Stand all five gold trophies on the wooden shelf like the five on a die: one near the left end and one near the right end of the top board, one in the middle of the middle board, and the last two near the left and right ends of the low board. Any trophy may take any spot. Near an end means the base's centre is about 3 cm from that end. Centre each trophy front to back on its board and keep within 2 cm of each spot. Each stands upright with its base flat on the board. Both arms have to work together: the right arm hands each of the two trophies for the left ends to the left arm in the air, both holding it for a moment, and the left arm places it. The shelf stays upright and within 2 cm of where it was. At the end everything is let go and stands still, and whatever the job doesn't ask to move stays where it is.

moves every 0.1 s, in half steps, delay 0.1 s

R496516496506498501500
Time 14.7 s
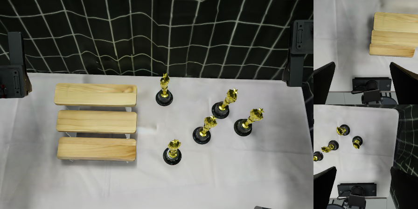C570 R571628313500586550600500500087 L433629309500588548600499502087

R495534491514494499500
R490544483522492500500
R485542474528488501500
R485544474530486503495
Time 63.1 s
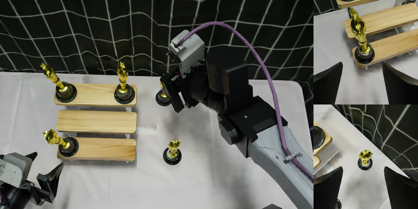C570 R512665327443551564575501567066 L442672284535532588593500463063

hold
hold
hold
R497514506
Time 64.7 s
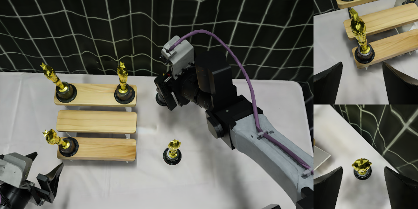C570 R508679333441550563573501568066 L442672284535532588593500463063

R490520503
R490520503
R492516501
R494510499
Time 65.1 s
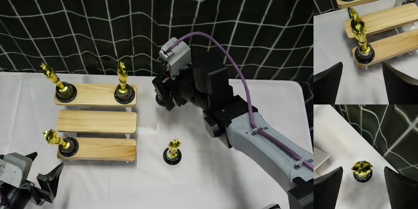C570 R507682334441551563573501569066 L442672284535532588593500463063

R494504497
R494502497
R496502500
R496502500
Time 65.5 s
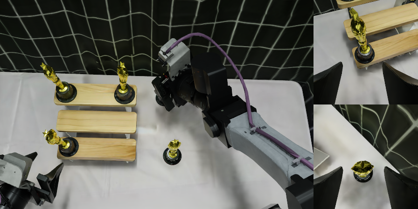C570 R507682334441551562573501569066 L442672284535532588593500463063

hold
hold
hold
hold
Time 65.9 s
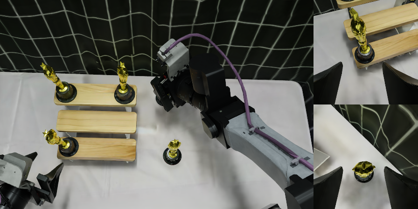C570 R507683334442551563574501568066 L442672284535532588593500463063

hold
R498500500500498500460
R498500500500498500460
R498498500500498500460
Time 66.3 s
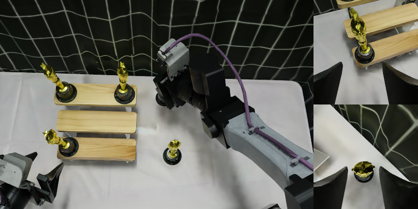C570 R507683334442551563574501567039 L442672284535532588593500463063

R498498500500498500472
R500498500500498500473
R500498500500498500473
R500498500500498500473
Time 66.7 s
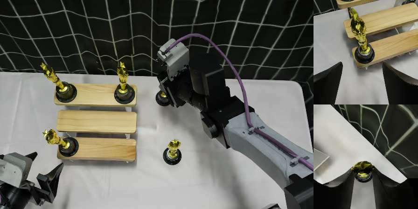C570 R507683334442551563574501567027 L442672284535532588593500463063

R498478496
R499460490
R494426465
R485394446506500503490
R475366431514502505490
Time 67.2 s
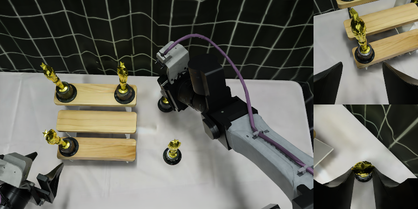C570 R507681328443557559573503568027 L442672284535532588593500463063

R471354427517504510490
R468364422513508509490
R466372424511510507490
R452382439509512507490
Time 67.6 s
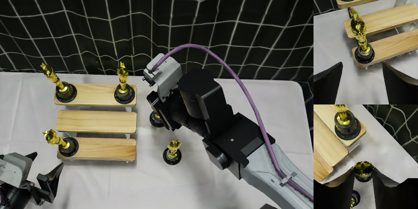C570 R501664312440556557569501572027 L442672284535532588593500463063

R444388454509516509490
R444412476507520509490
R448436493505522507490
R451464507504522504490
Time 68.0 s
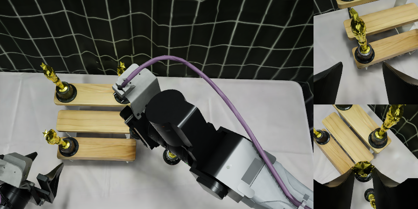C570 R490650302439553559569500572027 L442672284535532588593500463063

R449474511504522504490
R444478516504522504490
R440478520503522506490
R441484524505522509490
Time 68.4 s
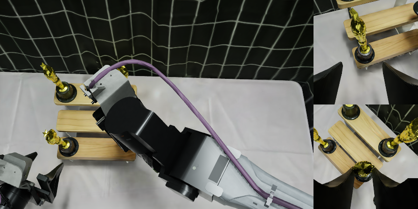C570 R480650302444555562573499568027 L442672284535532588593500463063

R443490526505520509490
R464484522505516509490
R469488523505516509490
R471488525505514509490
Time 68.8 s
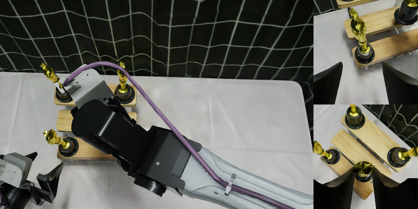C570 R471653304448555565577498563027 L442672284535532588593500463063

R467492525505512509490
R478490518505510507490
R484488516505508507490
R488484519505508509490
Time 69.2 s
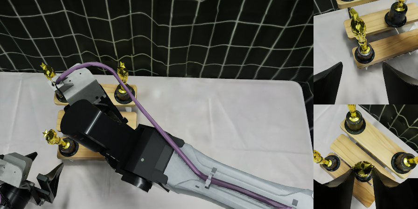C570 R468656306450555567579498561027 L442672284535532588593500463063

R488488519505508509490
R492492519503506506490
R494496517503506506490
R494500517504506504490
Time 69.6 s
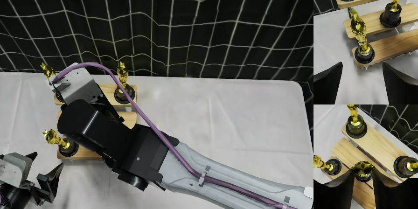C570 R465657307449553568580499560027 L442672284535532588593500463063

R496504516502506502490
R501506514502506500490
R503500512502506502490
R505494513502506504490
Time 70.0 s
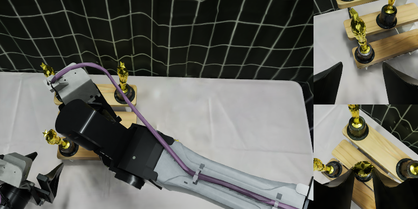C570 R464658308449553568580499560027 L442672284535532588593500463063

R505494511502506502490
R507494511502506502490
R507494511502506502490
R505494511502506502490
R505496509
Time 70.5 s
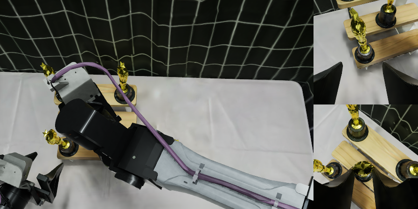C570 R464658308449552569580499560027 L442672284535532588593500463063

R503496506
R502498502
hold
hold
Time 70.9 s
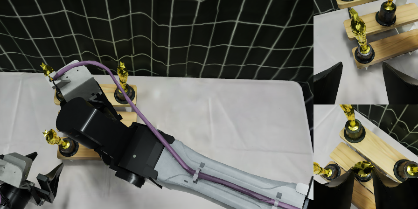C570 R465658309451552570581499558027 L442672284535532588593500463063

hold
R500498500500498500533
R500498500500498500533
R500498500500498500528
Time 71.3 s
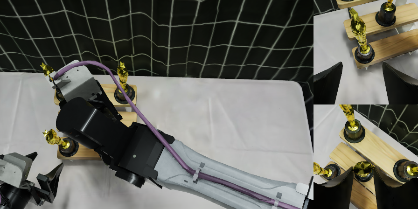C570 R465658309451552570582499558044 L442672284535532588593500463063

hold
hold
hold
hold
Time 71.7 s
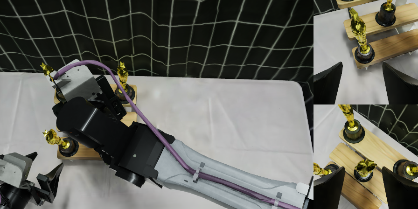C570 R465658310451551570582499558059 L442672284535532588593500463063

R508488485
R515476471500496500500
R529470457500488500500
R540466448502482502500
R546482440500474500500
R549500439498468498500
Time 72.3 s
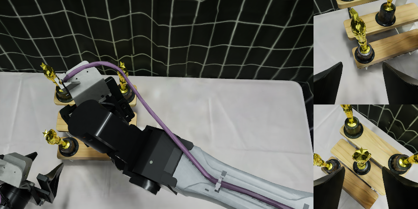C570 R470653306447550569580501560059 L442672284535532588593500463063

R552516443499464494500
R552522447499462494500
R555524455498466496500
R555524457500466496500
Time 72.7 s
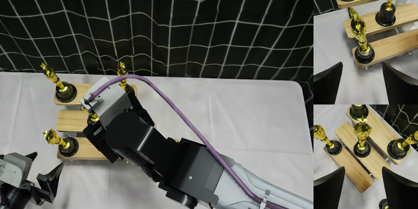C570 R479653298438550560570501572059 L442672284535532588593500463063

R554524459500470498505
R554524463500472498505
R556524466498476498505
R558526468498478496500
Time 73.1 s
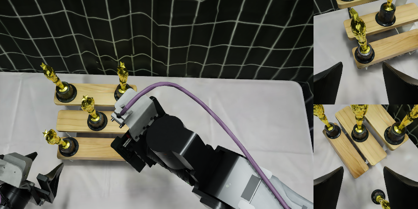C570 R489656294432550553562500579064 L442672284535532588593500463063

R560528468498482496500
R559528470498484496500
R559528472498486496500
R559528476498488498500
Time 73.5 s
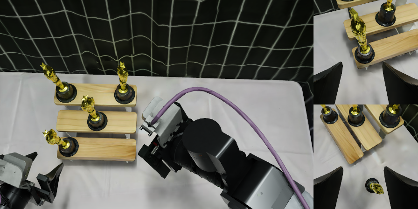C570 R500658291429550550558500581065 L442672284535532588593500463063

R555528477498488498500
R547526477496490498500
R534524477496488498500
R518520480496488498500
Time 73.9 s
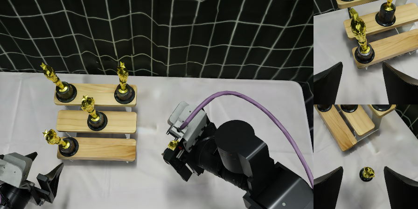C570 R510660290429550550558500581065 L442672284535532588593500463063

R514520481496490498500
R516520482496490498500
R518522484496492498500
R516520484496492498500
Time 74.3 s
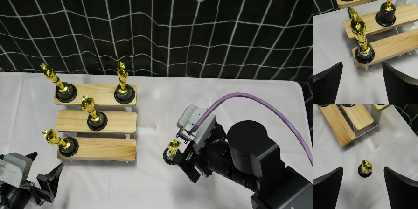C570 R514661289428549549557500582065 L442672284535532588593500463063

R514520483496492498500
R514520483496492498500
R514518485496492498500
R508518485494492497500
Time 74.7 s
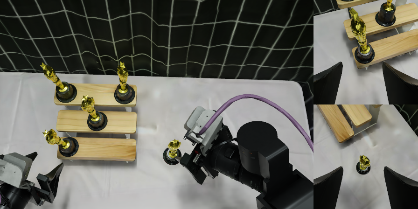C570 R517662289428549549556500583065 L442672284535532588593500463063

R501516486494492497500
R499516486494492497500
R499516488494494497500
R499516488494494497500
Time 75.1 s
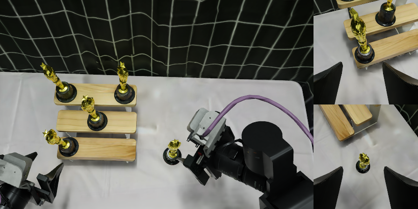C570 R517662288427548549555499583065 L442672284535532588593500463063

R499514488494496497500
R499512492
R499508494
R498506496
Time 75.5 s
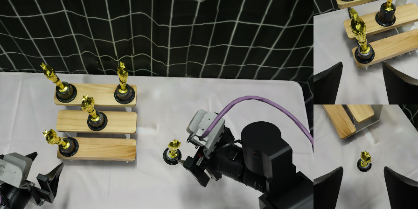C570 R517663287427550547554500584065 L442672284535532588593500463063

R500504498
hold
hold
hold
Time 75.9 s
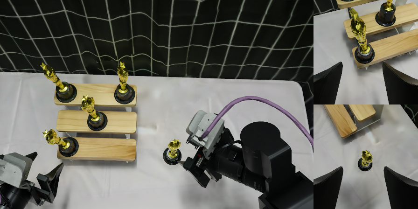C570 R517663287427550546554501584065 L442672284535532588593500463063

hold
R494516503
R489530507
R485544512
R482548516
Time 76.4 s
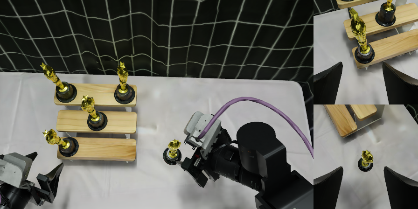C570 R516667287426551545553501585065 L442672284535532588593500463063

R489534513
R493530511500506500500
R490524515502506502500
R490528515500506502500
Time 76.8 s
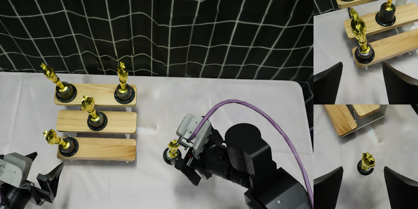C570 R514674289426550544551500586065 L442672284535532588593500463063

R495522510498506500500
R495516508500506500500
R493508511502506502500
R493510511502508502500
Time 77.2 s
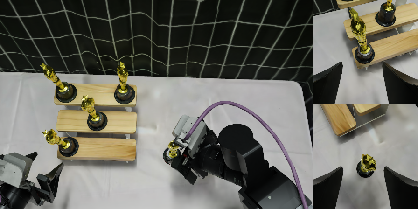C570 R512678290426551544551501586065 L442672284535532588593500463063

R495514512500508502500
R495512510500506502500
R495512510500506502500
R497508510502506502500
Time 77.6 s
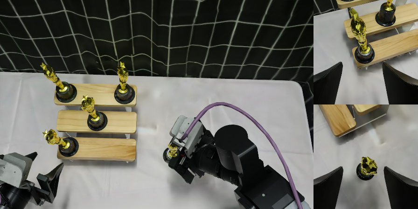C570 R511681290426551544551501586065 L442672284535532588593500463063

R497502508502506502500
R499498508500506500500
R499494508502506502500
R499490510502506502500
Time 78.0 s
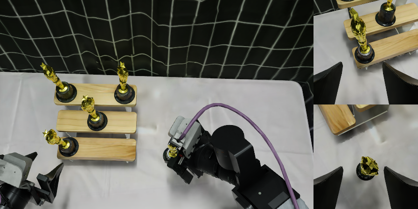C570 R511683290426552543551501586065 L442672284535532588593500463063

R499490508502506502500
R499490508502506502500
R497490506
R497490506
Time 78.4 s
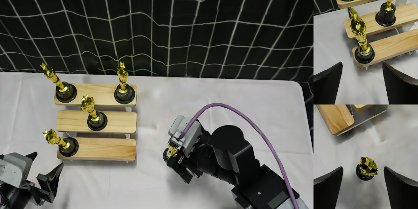C570 R511683291427552544553502585065 L442672284535532588593500463063

R498492504
R500492504
R498492502
R498494502
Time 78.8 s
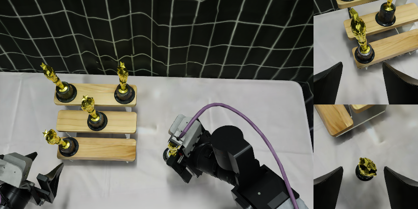C570 R511683291428552545554502584065 L442672284535532588593500463063

R498494502
R498496502
R498496502
R498496502
R500496502
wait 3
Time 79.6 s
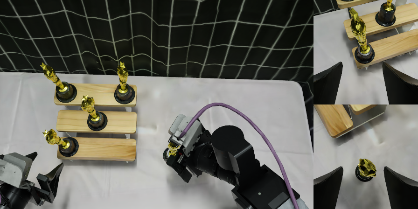C570 R511682291427551546554501584065 L442672284535532588593500463063

hold
hold
R500500500500500500460
R500500500500498500460
R500500500500500500460
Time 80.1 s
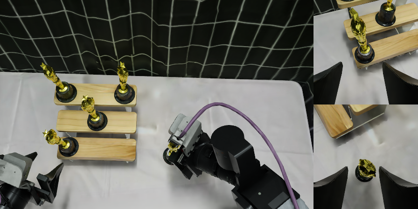C570 R511682291427551546554501584039 L442672284535532588593500463063

R500502498500498500472
R500502498500498500472
R500502498500498500472
R496484498
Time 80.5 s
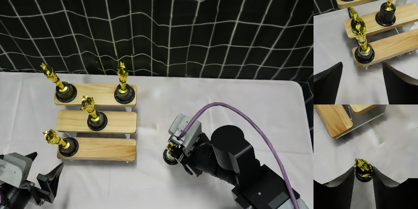C570 R511682291427551546554501584028 L442672284535532588593500463063

R492466497
R473436493
R455416489
R431410487
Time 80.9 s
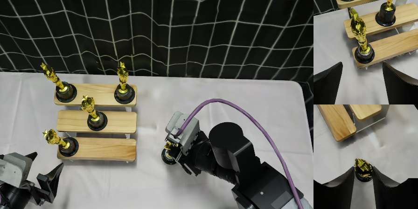C570 R508675290426551544551501586028 L442672284535532588593500463063

R421416488498508500490
R426442494496514498490
R437462504496516498490
R448484513496518498490
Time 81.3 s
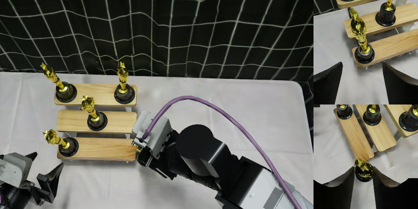C570 R493661287424550541547500588028 L442672284535532588593500463063

R448494517496516498490
R466500515498512500490
R470506517498510500490
R472510517500508502490
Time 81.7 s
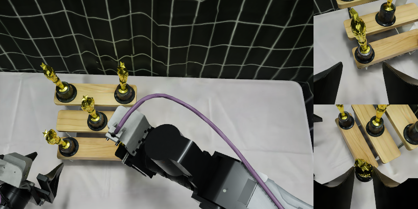C570 R485660288426552543551500586028 L442672284535532588593500463063

R468514517500506502490
R481512508
R489514509
R491514509
